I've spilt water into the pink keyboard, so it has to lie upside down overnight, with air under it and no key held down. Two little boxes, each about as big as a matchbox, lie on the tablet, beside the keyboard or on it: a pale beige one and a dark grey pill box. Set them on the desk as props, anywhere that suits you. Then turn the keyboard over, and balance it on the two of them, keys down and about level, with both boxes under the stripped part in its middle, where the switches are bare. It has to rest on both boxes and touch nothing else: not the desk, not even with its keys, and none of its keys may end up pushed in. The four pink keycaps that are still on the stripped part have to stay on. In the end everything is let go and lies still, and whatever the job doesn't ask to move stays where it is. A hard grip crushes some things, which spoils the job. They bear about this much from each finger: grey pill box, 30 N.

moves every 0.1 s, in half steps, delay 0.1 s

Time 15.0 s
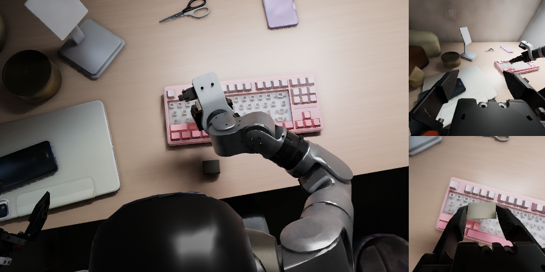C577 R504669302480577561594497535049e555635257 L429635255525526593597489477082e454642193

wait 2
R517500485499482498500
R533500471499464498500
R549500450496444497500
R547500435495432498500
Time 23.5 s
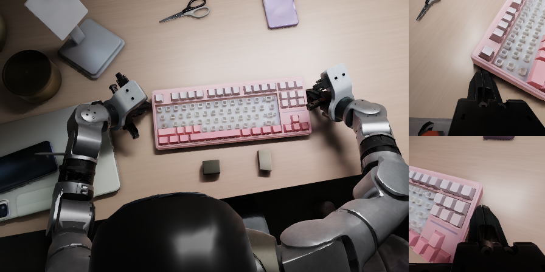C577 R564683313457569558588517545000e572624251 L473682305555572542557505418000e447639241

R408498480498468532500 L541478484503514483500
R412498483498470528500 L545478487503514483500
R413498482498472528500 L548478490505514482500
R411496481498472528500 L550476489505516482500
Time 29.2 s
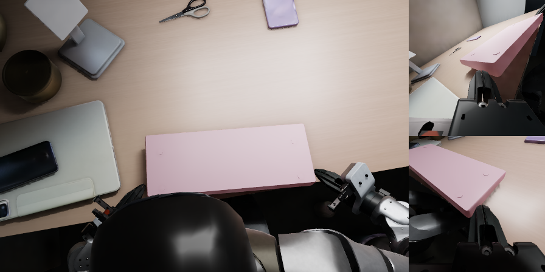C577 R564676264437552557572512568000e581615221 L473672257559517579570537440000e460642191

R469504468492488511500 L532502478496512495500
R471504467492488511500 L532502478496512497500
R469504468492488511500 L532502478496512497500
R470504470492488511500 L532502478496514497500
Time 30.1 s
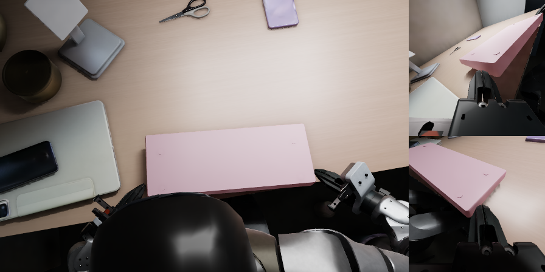C577 R564676264437553556572512569000e582614221 L473672257559517579570537439000e460642191

R504502494494502501500 L496500495
R509502496496504500500 L491500495498496496500
R520502495 L483500493
R529502495 L472500489496496495500
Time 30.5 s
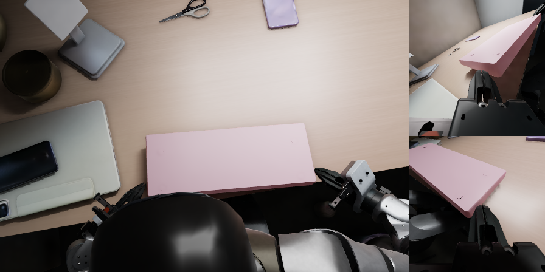C577 R565676265437553556572513569000e582614222 L473672258560517578569537438000e459642191

R541494493495502498500 L462492485495496498500
R547486491493504499500 L455480486496496497500
R547466491493504499500 L455462486496496497500
R547452491495504498500 L461446488496496497500
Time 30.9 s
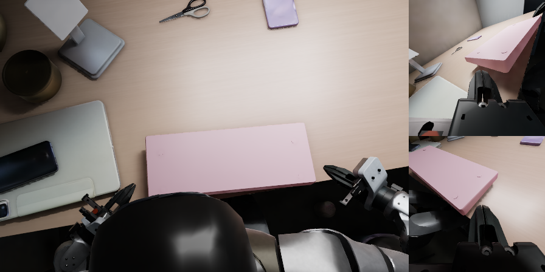C577 R570673266437553556572513569000e582613222 L467670257560517578569537438000e455640190

R531450492 L472444489496496497500
R517454494 L481448493
R508474494 L488468494
R505490496 L493486495
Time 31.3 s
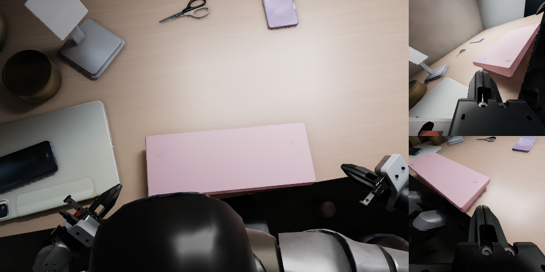C577 R575664265437554556572513568000e583606223 L463661256560517578570537438000e452636186

R504502494 L495498494
R506504488 L496502491
R506506490 L496502491
R506506488496502500500 L496502491
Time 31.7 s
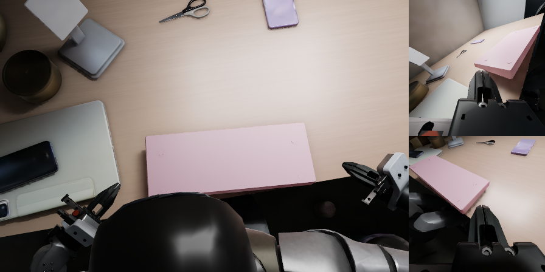C577 R575663266437553557572512568000e584605223 L463660257560517578570537439000e452635186

R506506488 L497500493
R505504491 L497500495
R504504494
R501502497
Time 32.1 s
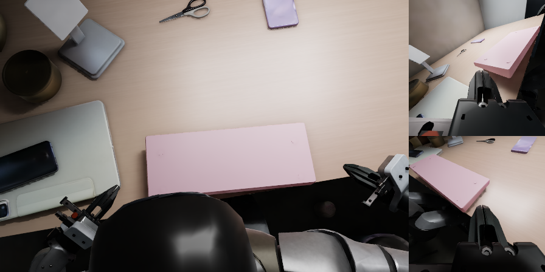C577 R575663265437554556572513568000e583605223 L462660256559518579571535439000e452635185

hold
hold
hold
hold
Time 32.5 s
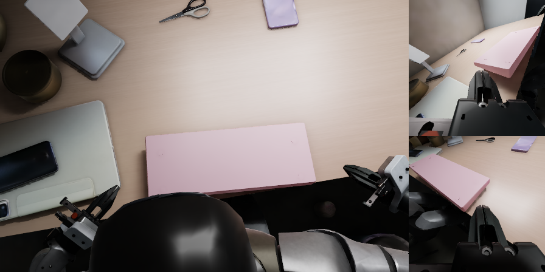C577 R576664265438555556572514568000e583605223 L462660256559518579571535439000e452634185

hold
hold
hold
hold
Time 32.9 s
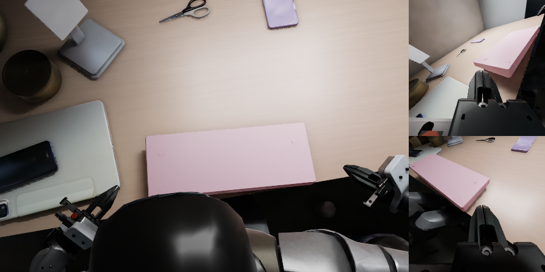C577 R575664265438555556572514568000e583605223 L462660255559518579571535439000e452634185

hold
hold
hold
hold
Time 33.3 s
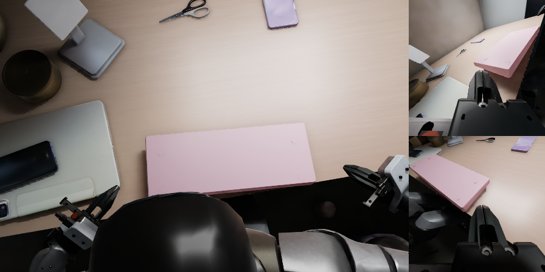C577 R575664265438555556572514568000e583605223 L462660255559518579571535439000e452634185

done
